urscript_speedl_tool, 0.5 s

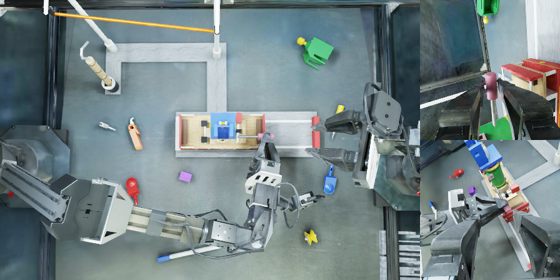R 178 612 51, -83 55 11, 32 31 90, 38. L 108 731 64, 22 34 91, -9 94 -33, 12. Camera 857, -2 100 8, 100 2 0

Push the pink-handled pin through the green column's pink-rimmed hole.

speedl(in_tool([0.000, 0.000, 0.000, 0.00, 0.00, 0.00]), a=5) # right
rq_move(86) # right
speedl(in_tool([0.000, 0.000, 0.003, 0.00, -0.01, 0.00]), a=5) # left
rq_move(255) # left
